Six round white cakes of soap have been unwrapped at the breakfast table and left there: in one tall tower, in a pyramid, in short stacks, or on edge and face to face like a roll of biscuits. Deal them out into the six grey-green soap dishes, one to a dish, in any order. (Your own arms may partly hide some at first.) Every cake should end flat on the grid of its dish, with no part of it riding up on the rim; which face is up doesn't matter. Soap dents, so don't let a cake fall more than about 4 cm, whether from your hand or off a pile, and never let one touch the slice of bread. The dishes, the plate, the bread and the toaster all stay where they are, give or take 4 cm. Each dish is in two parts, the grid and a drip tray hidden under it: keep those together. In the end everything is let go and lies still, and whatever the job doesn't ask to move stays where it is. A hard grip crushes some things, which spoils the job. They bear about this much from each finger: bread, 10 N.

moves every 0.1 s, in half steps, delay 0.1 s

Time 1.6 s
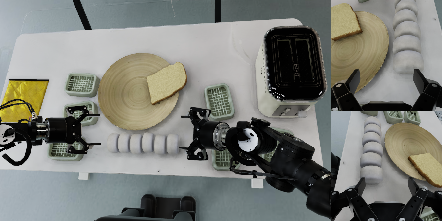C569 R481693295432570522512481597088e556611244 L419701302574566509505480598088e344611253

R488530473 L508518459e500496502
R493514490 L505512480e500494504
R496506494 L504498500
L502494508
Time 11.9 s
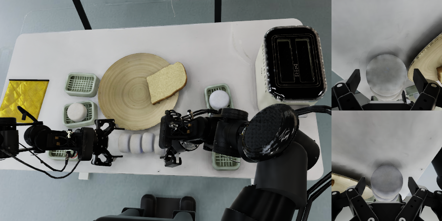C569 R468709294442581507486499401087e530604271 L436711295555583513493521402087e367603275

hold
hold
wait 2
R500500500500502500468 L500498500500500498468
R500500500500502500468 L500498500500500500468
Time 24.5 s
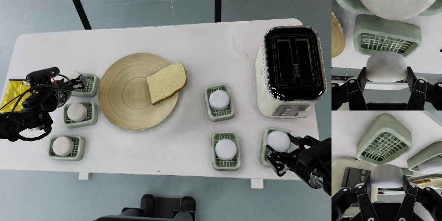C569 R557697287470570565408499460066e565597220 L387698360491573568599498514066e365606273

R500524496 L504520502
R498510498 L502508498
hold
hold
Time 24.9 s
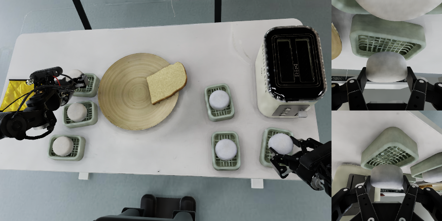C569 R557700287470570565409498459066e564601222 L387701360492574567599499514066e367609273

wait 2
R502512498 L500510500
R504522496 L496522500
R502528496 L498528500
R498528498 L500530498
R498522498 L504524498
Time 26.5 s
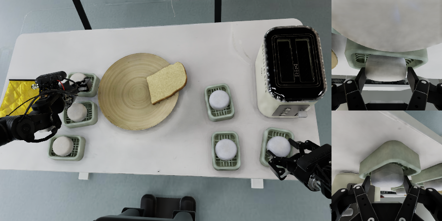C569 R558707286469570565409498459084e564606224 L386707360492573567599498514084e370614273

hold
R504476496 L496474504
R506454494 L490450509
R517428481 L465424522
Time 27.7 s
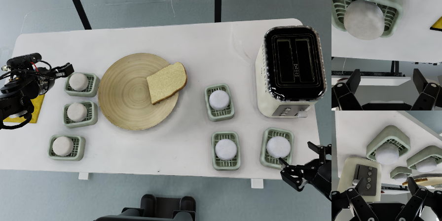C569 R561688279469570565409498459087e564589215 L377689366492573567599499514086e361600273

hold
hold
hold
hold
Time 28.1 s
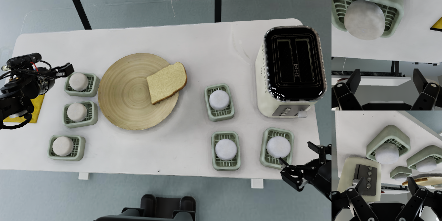C569 R561688279469570565409498459087e564589215 L377689366492573567599499514086e361600273

hold
hold
hold
hold
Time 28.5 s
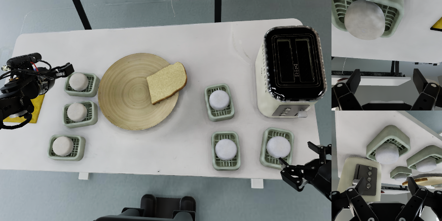C569 R561688279469570565409498459087e564589215 L377689366492573567599499514086e361600273

hold
hold
hold
hold
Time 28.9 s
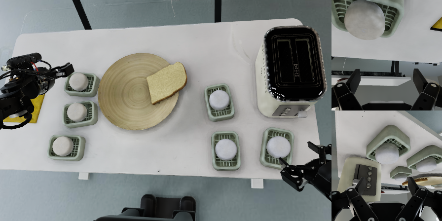C569 R561688279469570565409498459087e564589215 L377689366492573567599499514086e361600273

done
